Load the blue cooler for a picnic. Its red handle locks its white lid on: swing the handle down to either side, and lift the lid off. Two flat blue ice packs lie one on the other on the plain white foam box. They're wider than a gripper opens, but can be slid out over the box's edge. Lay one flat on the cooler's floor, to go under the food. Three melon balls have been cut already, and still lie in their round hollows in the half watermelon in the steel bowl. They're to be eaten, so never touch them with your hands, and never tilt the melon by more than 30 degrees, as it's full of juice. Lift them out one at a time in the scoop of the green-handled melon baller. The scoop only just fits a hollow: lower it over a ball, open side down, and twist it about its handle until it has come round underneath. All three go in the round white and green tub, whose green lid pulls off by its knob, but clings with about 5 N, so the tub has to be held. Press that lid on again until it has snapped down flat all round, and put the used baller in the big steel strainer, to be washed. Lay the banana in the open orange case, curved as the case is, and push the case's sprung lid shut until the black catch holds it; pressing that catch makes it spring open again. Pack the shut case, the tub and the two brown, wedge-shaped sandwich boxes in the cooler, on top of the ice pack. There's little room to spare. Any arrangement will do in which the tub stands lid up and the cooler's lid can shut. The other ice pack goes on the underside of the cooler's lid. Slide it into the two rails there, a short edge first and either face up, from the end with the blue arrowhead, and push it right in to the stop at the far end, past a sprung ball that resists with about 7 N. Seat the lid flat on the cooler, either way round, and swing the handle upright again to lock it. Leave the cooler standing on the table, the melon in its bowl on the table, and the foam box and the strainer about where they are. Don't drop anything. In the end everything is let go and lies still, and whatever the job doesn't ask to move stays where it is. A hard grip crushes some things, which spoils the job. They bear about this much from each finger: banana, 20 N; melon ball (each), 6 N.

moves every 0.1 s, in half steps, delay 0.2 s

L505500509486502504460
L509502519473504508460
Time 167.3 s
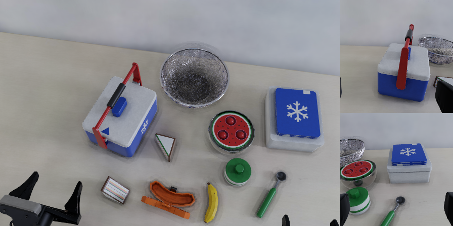C563 R572695284507527596600505492101 L434691305523518596597496477100

L514498526461504512460
L517496530459506512464
L518496536457506513478
L518498540455506513493
L523498545456508515500
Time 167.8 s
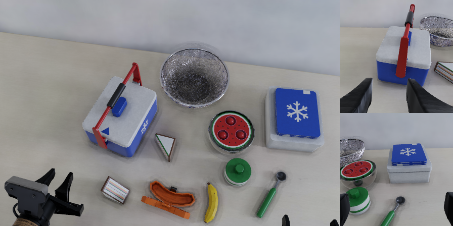C563 R572695284507527596600505492101 L436692309523543588597499476031

L528498550455510513500
L531498558455510513500
L532498562456510515500
L535498570458510515500
L539500573458510515500
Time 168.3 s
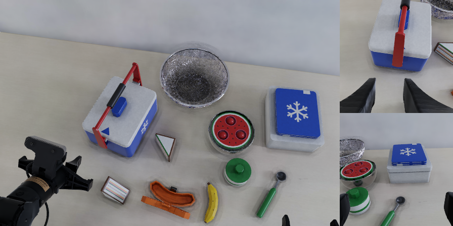C563 R572695284507527596600505492101 L441691320521570568596500470030

L528500550471508510500
L528502550473510510500
L528498552475510510500
L531498556477510510500
L524500541483508509500
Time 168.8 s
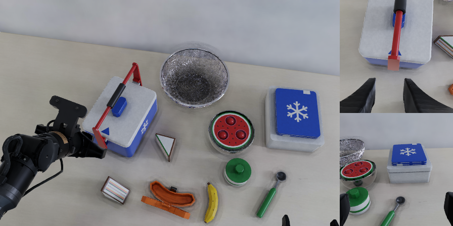C563 R572695284507527596600505492101 L447692331518585549594500466030

L519500533485508506500
L516500528487506506500
L516500526489506506500
L514500522491506505500
L513500520492506503500
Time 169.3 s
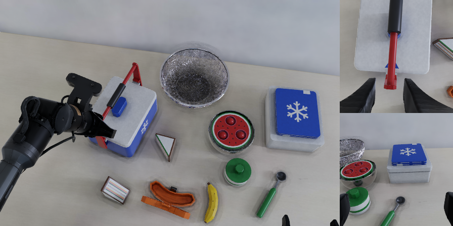C563 R572695284507527596600505492101 L451691340516591538593500462030

L513500518494506503500
L513502516494504503500
L511502517494504503500
L510500515494504503500
L507500509
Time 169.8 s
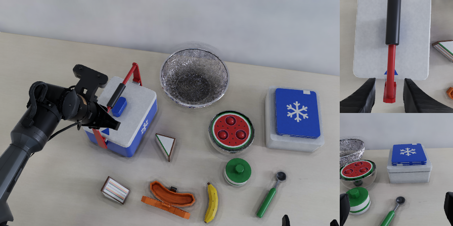C563 R572695284507527596600505492101 L453691344515593534592500460030

L507500505
L505502503
L504502501
L504502501
L504502501
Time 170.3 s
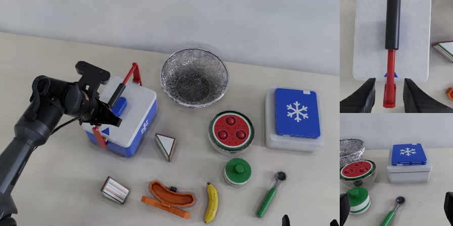C563 R572695284507527596600505492101 L453691345515593532592499460030

L504502501
hold
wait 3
L503520510
L505542519
L508556525
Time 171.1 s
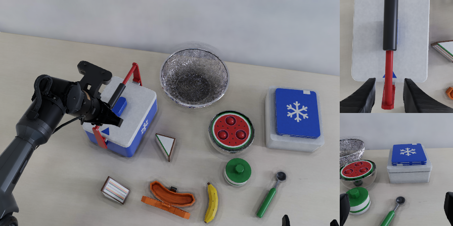C563 R572695284507527596600505492101 L454692345515594532591499459030

L508562523
L504544514
L503522506
L500508502502500500495
L500506500502500500495
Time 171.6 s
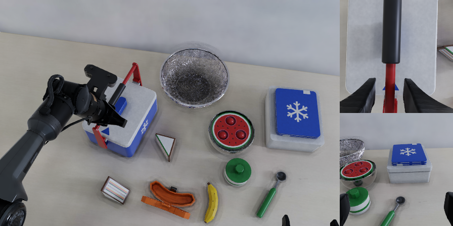C563 R572695284507527596600505492101 L455701349514594531591500459030

L500506500502500500492
L500506500502500500492
L500504500502500500492
L500502500500500500492
L500500500500500500493
